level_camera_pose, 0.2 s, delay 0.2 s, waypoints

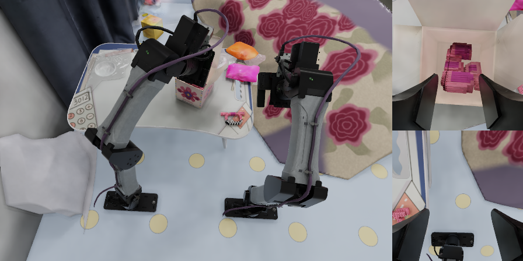R 261 589 434, 2 83 56, 100 -1 -3, 87. L 4 529 494, 29 67 68, 91 2 -41, 57. Camera 638, 2 87 49, 100 -2 0
R565647358502583556600499497087 L501632373529567568591502459057

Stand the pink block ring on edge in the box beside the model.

R559641360509563577600495492076 L499619372535554577590502457041
